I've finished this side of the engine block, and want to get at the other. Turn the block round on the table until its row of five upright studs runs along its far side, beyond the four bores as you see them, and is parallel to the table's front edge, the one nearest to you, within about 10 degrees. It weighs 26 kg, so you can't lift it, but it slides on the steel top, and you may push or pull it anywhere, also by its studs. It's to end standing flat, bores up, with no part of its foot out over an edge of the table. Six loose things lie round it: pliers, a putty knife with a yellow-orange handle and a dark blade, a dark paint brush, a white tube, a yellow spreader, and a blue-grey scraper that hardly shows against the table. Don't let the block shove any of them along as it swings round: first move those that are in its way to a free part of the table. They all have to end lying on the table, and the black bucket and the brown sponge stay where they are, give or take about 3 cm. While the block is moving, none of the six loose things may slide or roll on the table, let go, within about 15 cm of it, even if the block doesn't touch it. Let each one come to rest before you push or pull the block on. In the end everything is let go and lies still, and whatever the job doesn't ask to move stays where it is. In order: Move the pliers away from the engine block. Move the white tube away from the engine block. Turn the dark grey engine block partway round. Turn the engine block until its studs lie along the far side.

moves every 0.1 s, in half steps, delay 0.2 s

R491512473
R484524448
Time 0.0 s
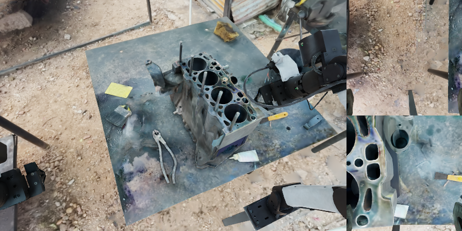C558 R574620345480589541591501542099 L408620277481588544591499541098

R477528427504502500500
R486510450508506501500
R490512450506510501500
R486524446504510500500
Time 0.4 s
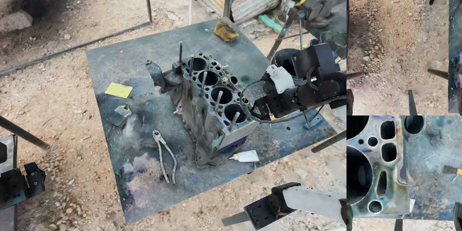C558 R570625335478589540589501546099 L408620277481588544591499541098

R482532431502510500500
R493518455504512502500
R495518457506514503494
R490526450504512500494
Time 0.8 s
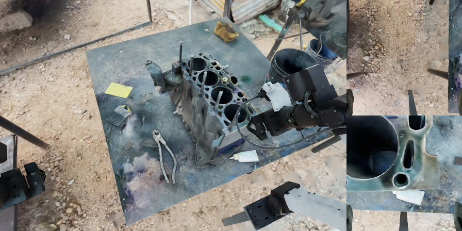C558 R567629324478589540589501546099 L408620277481588544591499541098

R484530436504512500500
R495518459506516501500
R499522460504520500500
R496526451504520500500
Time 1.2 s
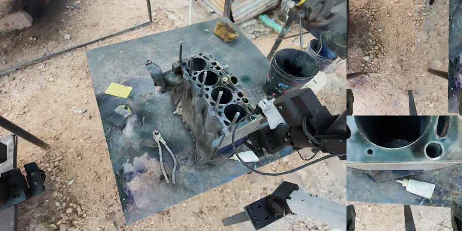C558 R562633314477588541588501548093 L408620277481588544591499541098

R489534440504518500500
R498520468506524503500
R489518476507528505500
R473524471509524505500
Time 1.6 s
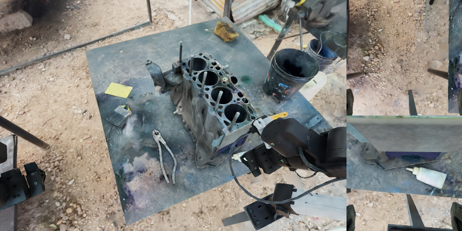C558 R560638303477589540587500549093 L408620277481588544591499541098

R463536459508522503500
R476524479507524505500
R469522490507524507495
R455524490507520507495
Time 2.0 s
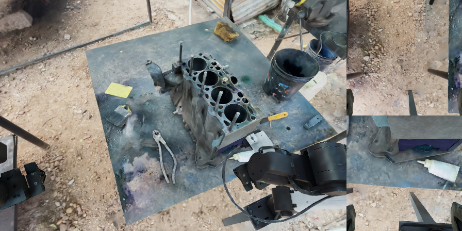C558 R553644296480589541589499546093 L408620277481588544591499541098

R438530482507514505500
R455524490508512503500
R455522492508512503500
R444522493507510507500
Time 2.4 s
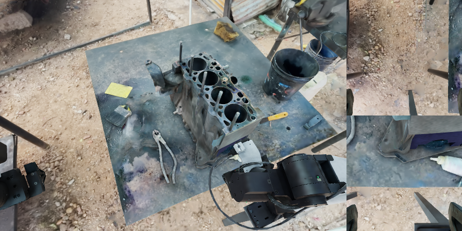C558 R545649292483589543591498541089 L408620277481588544591499541098

R429528489507508505500
R450518494507506505500
R448514494507506505500
R436512492507506509500
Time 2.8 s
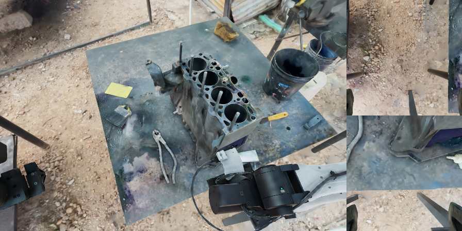C558 R536655290484588544592497539089 L408620277481588544591499541098

R421520486507506507500
R441506491507504507500
R438504496507504509500
R426506499507506511500
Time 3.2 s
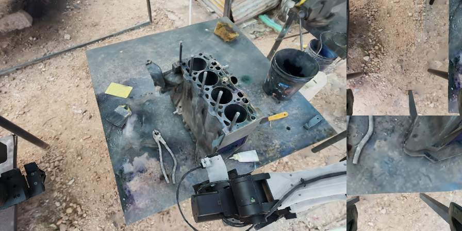C558 R527660287486588545592496538089 L408620277481588544591499541098

R414516497507506509500
R441510501507504507500
R443506519507504507500
R435506536507504509500
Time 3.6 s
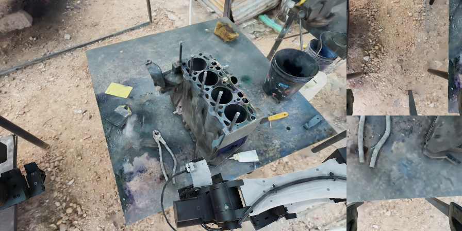C558 R516665286486588546593496537089 L408620277481588544591499541098

R423514549509504507500
R437516567510504503500
R444510576510502503500
R449504584508500501500
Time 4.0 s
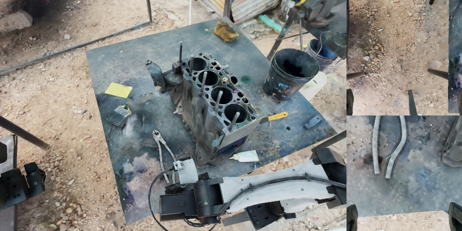C558 R506669291484587546594499534089 L408620277481588544591499541098

R464498560508498501500
R466500560508498499500
R462504566506498501500
R456506579506500503500
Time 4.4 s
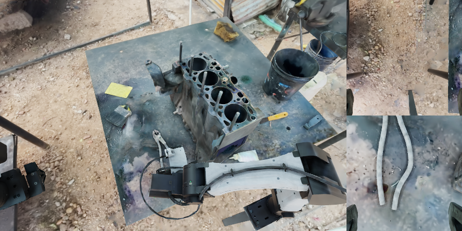C558 R501671301484586548594499533089 L408620277481588544591499541098

R468504561
R472502549
R471500543
R471500543
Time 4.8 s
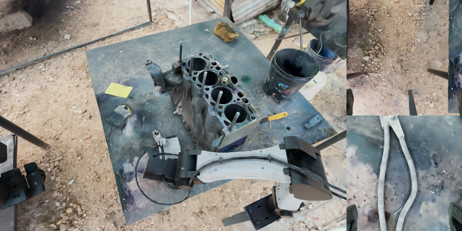C558 R497673311484585550595499532089 L408620277481588544591499541098

R473500537
R474498531502500502500
R477498527
R478496528
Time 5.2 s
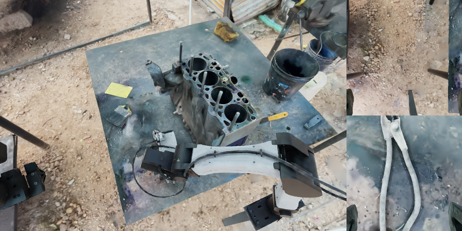C558 R494675316485585550594498533089 L408620277481588544591499541098

R481496526
R481496526
R481496526
R481496520
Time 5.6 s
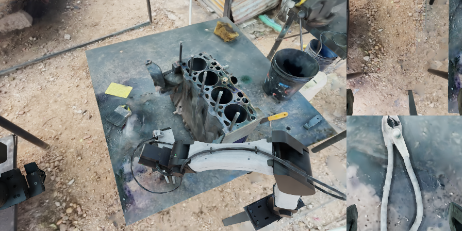C558 R493675319485585550595498533089 L408620277481588544591499541098

R484494516
R486494512
R486492512
R488492513
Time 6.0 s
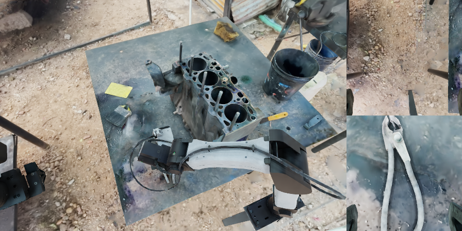C558 R492676320485585550594498533089 L408620277481588544591499541098

R488492513
R491494509
R493498505
hold
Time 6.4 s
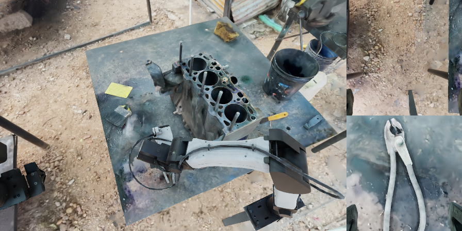C558 R491675321484585550595499532089 L408620277481588544591499541098

hold
hold
hold
R497518512502500500495
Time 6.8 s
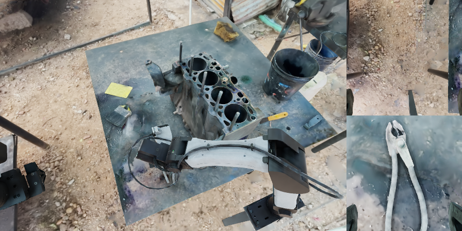C558 R490675322484585550595499532089 L408620277481588544591499541098

R493536521502500500495
R498556530
R507568529499498492500
R513568524497498490500
R516564516495496489500
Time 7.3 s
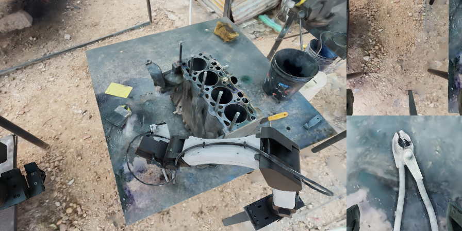C558 R486679327480583552595503532085 L408620277481588544591499541098

R515556510495496489500
R516542502497496492500
R514540500497498492500
R514536500497498492500
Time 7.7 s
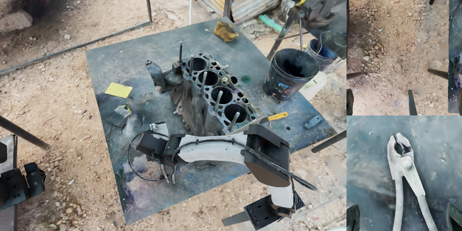C558 R486686331481583552595502532085 L408620277481588544591499541098

R516538500497498492500
R514534502497498494500
R514532502497498494500
R516536500497498494500
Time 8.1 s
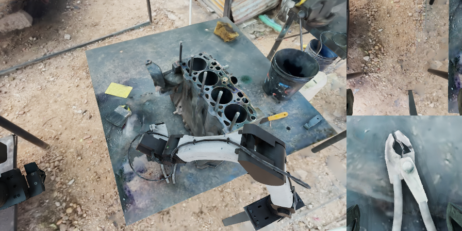C558 R485689333481583552594501533085 L408620277481588544591499541098

R516536498495498493500
R517530494495498493500
R517526492495500493500
R517522490497500494500
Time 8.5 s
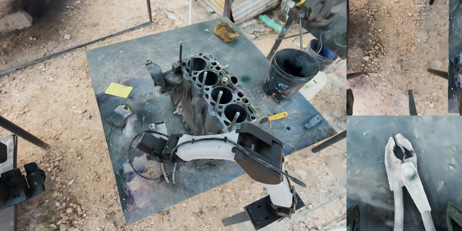C558 R485691334481583552594501533085 L408620277481588544591499541098

R517520492497500494500
R517520492497500494492
R517520492497500494492
R515518492497500494484
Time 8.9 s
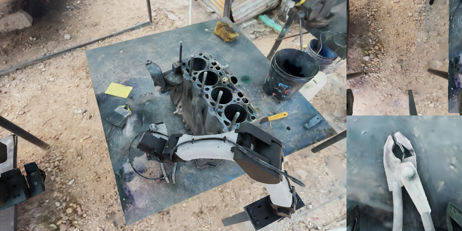C558 R485691334481583552594501533081 L408620277481588544591499541098

R511514493499500496484
R511514493497500496484
R511514493497500496484
R509512493497498496484
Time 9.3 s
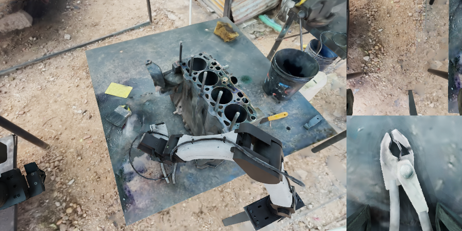C558 R486692334482583552594500533059 L408620277481588544591499541098

R509512491497498496484
R509512491497498496484
R509512493497500496484
R509512493497500496484
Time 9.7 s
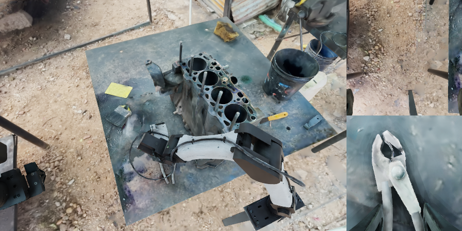C558 R486692334481583552594500533039 L408620277481588544591499541098

R509512493497500496492
R507512493496498498492
R507512493496498498492
R507510493
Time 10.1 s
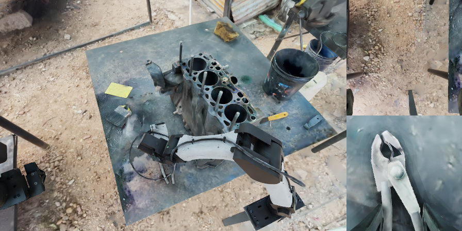C558 R486692334481583552594500533039 L408620277481588544591499541098

R507510495
R507510495
R507510495
R507510495
R507510495
R507510495
R507510495
R507510495
R507510495
R507510495
R507510495
R507486495
R507460495
R504436497
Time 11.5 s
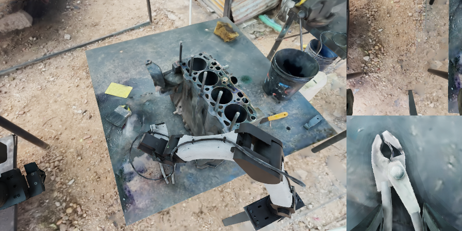C558 R486692334482583552594500533039 L408620277481588544591499541098

R492412501
R479390507504500513490
R466368512508500519490
R458372517511502526490
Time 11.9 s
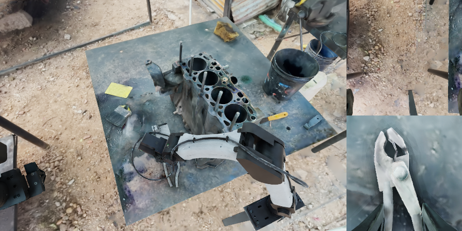C558 R492691331492588546594491534037 L408620277481588544591499541098

R451378524514502530490
R453388524516502530490
R459396523517502528490
R459396523517502526490
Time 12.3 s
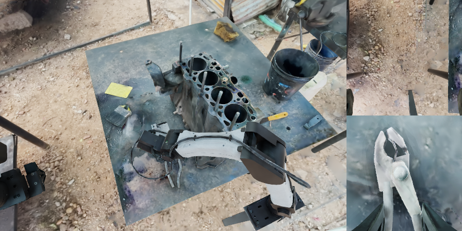C558 R492688330493589544593490535037 L408620277481588544591499541098

R459398523517502526490
R465406522515502524490
R478430515512502518490
R491464511509502507490
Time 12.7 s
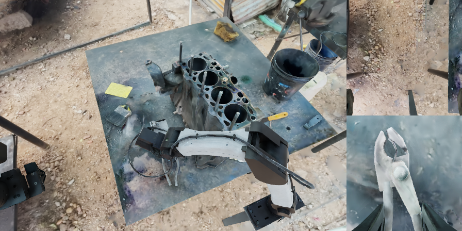C558 R488679332486587547594497534037 L408620277481588544591499541098

R497494506
R500506502
R500506502
R500508500
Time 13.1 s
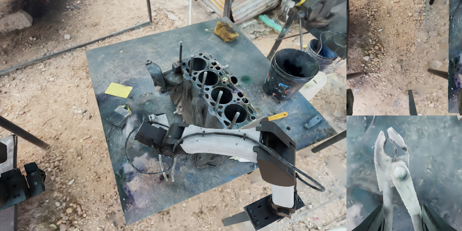C558 R487674333483584551594499533037 L408620277481588544591499541098

R498508500
R498508500
R500508500
R500508500
R500508500
R500508498
R505460491504498500490
R508412485512498503490
R513366479517498508490
R507324477524496515490
